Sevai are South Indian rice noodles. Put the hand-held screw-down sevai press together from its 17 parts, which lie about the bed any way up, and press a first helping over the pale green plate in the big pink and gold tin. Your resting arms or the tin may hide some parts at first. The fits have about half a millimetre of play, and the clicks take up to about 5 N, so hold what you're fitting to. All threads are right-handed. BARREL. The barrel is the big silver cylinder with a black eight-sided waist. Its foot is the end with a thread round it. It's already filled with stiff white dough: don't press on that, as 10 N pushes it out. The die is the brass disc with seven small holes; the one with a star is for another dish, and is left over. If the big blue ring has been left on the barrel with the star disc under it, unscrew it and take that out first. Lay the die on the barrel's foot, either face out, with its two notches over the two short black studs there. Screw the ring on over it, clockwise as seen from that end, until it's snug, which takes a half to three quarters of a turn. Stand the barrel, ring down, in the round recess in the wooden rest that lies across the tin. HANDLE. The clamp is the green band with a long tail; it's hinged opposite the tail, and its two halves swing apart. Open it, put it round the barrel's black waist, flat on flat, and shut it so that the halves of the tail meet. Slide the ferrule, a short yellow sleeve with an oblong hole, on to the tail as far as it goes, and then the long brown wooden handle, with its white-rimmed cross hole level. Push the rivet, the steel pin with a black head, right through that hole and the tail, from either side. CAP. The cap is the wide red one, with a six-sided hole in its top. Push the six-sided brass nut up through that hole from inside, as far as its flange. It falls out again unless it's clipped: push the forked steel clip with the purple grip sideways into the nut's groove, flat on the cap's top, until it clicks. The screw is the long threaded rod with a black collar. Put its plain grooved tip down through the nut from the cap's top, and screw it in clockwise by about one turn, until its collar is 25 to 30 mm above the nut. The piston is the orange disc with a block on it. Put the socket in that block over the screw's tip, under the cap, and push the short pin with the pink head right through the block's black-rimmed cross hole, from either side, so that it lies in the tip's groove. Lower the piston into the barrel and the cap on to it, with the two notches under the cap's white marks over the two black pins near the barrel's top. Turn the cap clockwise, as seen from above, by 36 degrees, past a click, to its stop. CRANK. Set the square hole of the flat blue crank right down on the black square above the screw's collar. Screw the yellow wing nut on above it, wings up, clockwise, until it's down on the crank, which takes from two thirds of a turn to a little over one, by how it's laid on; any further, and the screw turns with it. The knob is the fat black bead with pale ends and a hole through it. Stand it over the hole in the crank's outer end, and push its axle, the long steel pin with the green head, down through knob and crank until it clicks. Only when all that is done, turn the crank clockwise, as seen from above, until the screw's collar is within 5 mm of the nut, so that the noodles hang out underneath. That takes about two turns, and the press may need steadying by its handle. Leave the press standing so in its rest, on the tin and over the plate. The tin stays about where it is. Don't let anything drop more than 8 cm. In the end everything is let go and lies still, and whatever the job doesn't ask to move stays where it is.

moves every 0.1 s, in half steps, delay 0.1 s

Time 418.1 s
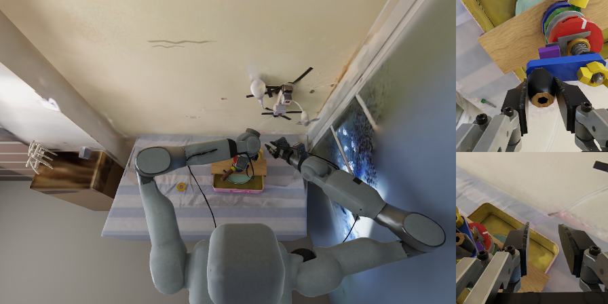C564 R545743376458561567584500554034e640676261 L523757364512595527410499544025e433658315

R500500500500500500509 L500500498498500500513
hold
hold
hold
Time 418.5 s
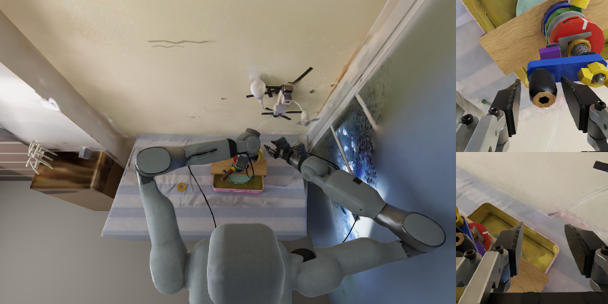C564 R545743376458561567584500554043e640676261 L523757363512596527410499544038e433658315

hold
R512514505505486486500 L500498500
R524528508512474475500 L500496500
R539544513514468467500 L500494498
R543550515517462461500 L500492498
R547552517517460459500 L500490498
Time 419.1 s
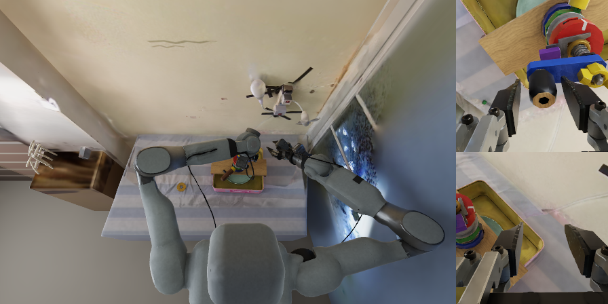C564 R551751378456564563565474571043e639674263 L522757363512596526410499544038e433658315

R547550517517460459500 L500490498
R549550519517460457500 L500490498
R547550517517458457500 L498490498
R547552517517458459500 L498490498e492506499
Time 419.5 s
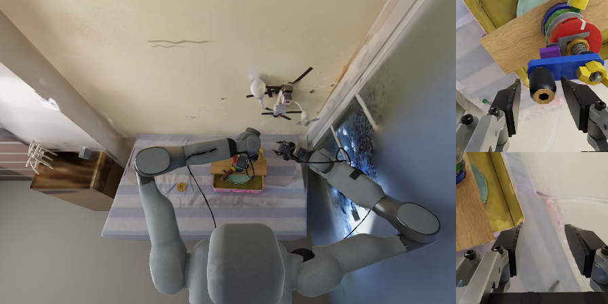C564 R558759381458569559533451581043e637671267 L522756363512596526410499544038e433657314

R547556515517460459500 L498490498e492506499
R547558513517460457500 L502492496
R545556513515460457500 L500492496
R547554515517460457500 L500488496
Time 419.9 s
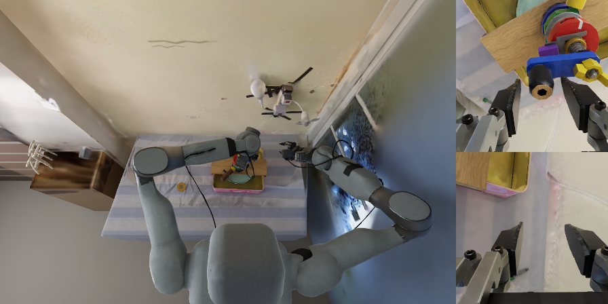C564 R567770384462574556490436577043e632667274 L522754362512596526410499544038e432657314

R547552515517458459500 L500486498
R545556513515460459500 L500486498
R547554515517460457500e480504533 L498486498
R543554513517458457500e482508531 L498486498
